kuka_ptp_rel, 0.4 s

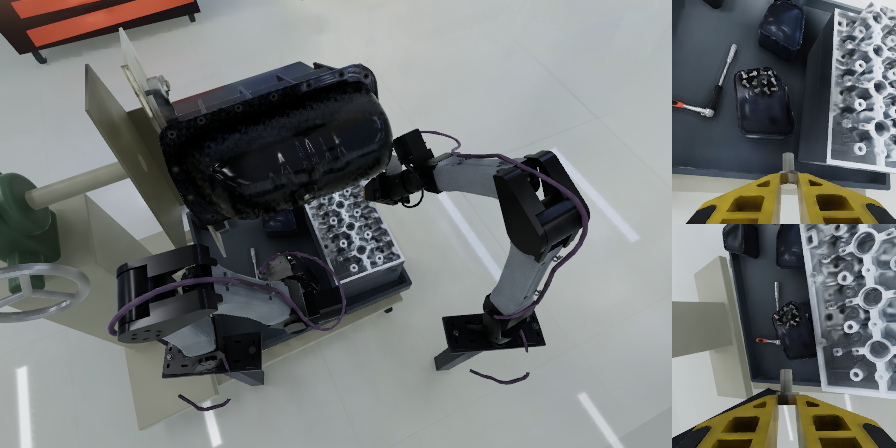R joints 24 104 58 -13 -27 30, 343 -72 546, 23 60 -76, 12 -80 -59, 9. L joints -78 91 29 -25 -42 -107, 150 132 493, 67 10 -74, 40 -88 24, 8. Camera -158 40 1353, 47 -2 -88, -8 -100 -2

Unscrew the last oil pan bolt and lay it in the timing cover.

R: PTP_REL {A1 1.22, A2 4.04, A3 2.09, A4 0.35, A5 2.83, A6 -2.94}
R: GRIP(0.0)
L: PTP_REL {A1 2.11, A2 14.23, A3 0.47, A4 13.09, A5 0.43, A6 3.68}
L: GRIP(0.0)
